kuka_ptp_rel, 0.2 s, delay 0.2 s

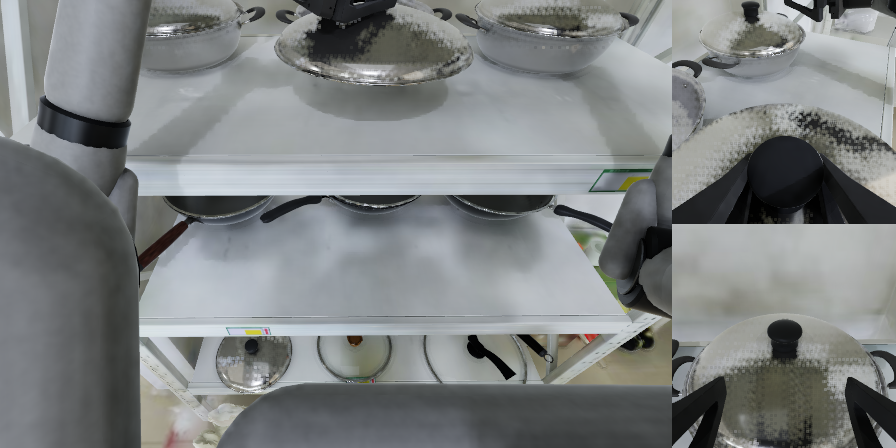R joints -33 15 25 -122 19 75 -11, 649 -323 167, 98 0 -18, 0 -100 0, 75. L joints -37 28 4 -132 55 73 -30, 519 12 155, 40 -86 -31, -90 -43 1, 40. Torso joints 702. Base. Camera 63 60 244, 70 0 -72, 0 -100 0

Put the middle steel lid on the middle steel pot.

R: GRIP(76.9)
L: PTP_REL {A1 0.00, A2 0.15, A3 0.12, A4 0.00, A5 0.00, A6 0.00, A7 0.00}
L: GRIP(0.0)
